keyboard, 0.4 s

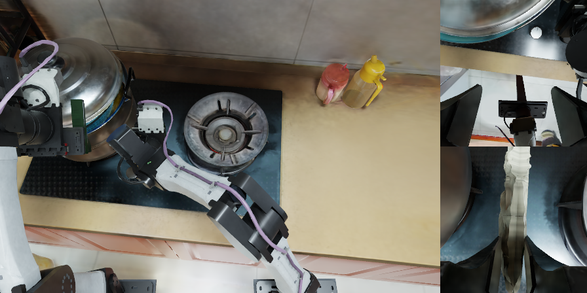R -182 803 414, -8 55 83, 100 7 4, 25. L -312 581 288, 1 88 48, 100 -2 2, 87. Camera 895, 0 90 44, 100 0 0

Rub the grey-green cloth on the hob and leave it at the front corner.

R> a1 r2 s43 i1 q5 l2 x25
